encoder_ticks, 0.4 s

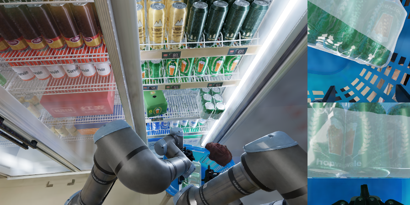R joints 24 -61 155 -169 -72 209, 284 -314 -212, 19 35 -92, 98 -17 14, 0. L joints 40 -53 111 -121 -120 30, 282 -138 -163, -64 -3 -77, -74 -27 62, 87. Camera 73 2 890, 60 0 -80, -1 -100 0
2323,1350,3810,126,1232,4432,0,2498,1440,3312,669,677,2392,87

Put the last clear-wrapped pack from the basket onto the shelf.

2333,1353,3818,112,1235,4442,0,2498,1443,3312,667,678,2392,88
